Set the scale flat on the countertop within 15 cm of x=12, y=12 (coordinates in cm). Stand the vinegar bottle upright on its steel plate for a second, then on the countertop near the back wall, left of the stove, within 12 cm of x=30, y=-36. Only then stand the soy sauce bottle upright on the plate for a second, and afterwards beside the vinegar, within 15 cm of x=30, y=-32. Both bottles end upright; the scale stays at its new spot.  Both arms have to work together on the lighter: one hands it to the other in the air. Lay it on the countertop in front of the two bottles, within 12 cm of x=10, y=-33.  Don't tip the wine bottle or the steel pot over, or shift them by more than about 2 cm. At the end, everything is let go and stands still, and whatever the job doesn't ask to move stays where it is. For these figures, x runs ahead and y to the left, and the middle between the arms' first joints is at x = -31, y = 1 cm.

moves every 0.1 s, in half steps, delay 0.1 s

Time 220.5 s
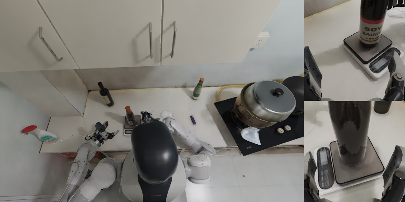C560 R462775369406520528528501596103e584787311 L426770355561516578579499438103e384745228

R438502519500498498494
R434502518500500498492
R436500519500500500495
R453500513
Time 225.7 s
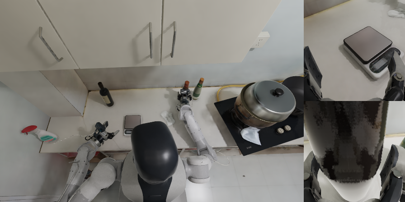C560 R561783436507520598600501492095e589788304 L426770355561516578579499438103e384745228

hold
hold
hold
hold
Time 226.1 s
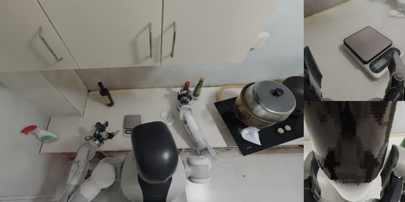C560 R562784436507521598600501492096e590788303 L426770355561516578579499438103e384745228

hold
R500496486
R498492471
R494486446
R493482428
R491480426
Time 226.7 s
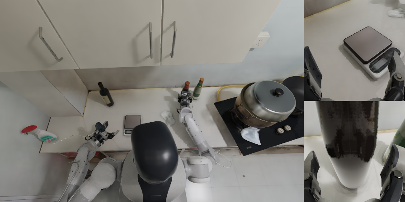C560 R561781426508521597600501492096e593788298 L426770355561516578579499438103e384745228

R493482430
R493486450
R495492467
R498498484e496506485
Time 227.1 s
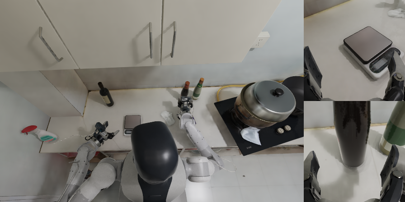C560 R560778415508521598600501492096e597788291 L426770355561516578579499438103e384745228

R499500496e491508493
hold
hold
hold
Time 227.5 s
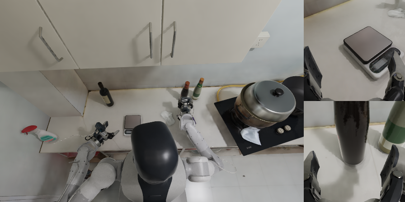C560 R560778415508521598600500492096e597788289 L426770355561516578579499438103e384745228

hold
hold
hold
hold
